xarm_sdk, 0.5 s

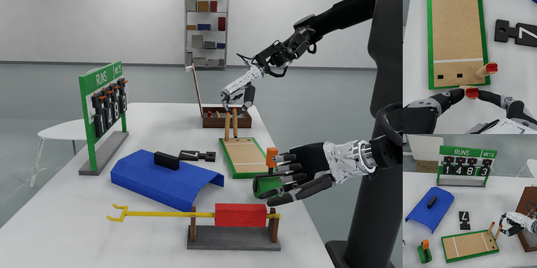R 416 -101 96, 2 49 -87, 99 13 10, 12, tips -1 110 195, -2 156 203, -11 117 143, -31 122 144, -48 130 145. L 355 354 83, 80 32 -52, 9 -90 -42, 67, tips 26 86 198, 27 178 208, 31 119 145, 49 121 142, 66 128 140. Camera 427 808 370, 10 -93 -36, -99 -11 1
right.set_servo_cartesian([415.6, -101.4, 96.0, 173.6, -28.5, 100.3])
right.set_gripper_position(105)
right.move_thumb(-0.6, 109.8, 195.5)
right.move_index(-1.8, 155.9, 202.9)
right.move_middle(-11.0, 117.1, 143.3)
right.move_ring(-30.6, 122.0, 144.4)
right.move_little(-47.9, 129.6, 144.6)
left.set_servo_cartesian([354.7, 354.1, 82.9, -140.6, -48.1, -25.9])
left.set_gripper_position(598)
left.move_thumb(25.5, 86.1, 197.8)
left.move_index(27.3, 177.7, 208.2)
left.move_middle(31.2, 118.9, 145.5)
left.move_ring(49.5, 121.0, 142.0)
left.move_little(66.2, 128.2, 139.8)

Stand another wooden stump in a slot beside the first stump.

right.set_servo_cartesian([409.8, -98.2, 110.1, 170.3, -28.1, 101.2])
right.set_gripper_position(15)
right.move_thumb(-0.6, 109.1, 195.6)
right.move_index(-1.8, 156.0, 202.9)
right.move_ring(-30.5, 122.0, 144.3)
left.set_servo_cartesian([354.9, 354.2, 83.0, -140.6, -48.1, -26.0])
left.set_gripper_position(640)
left.move_thumb(25.5, 86.2, 197.8)
left.move_index(27.3, 177.6, 208.2)
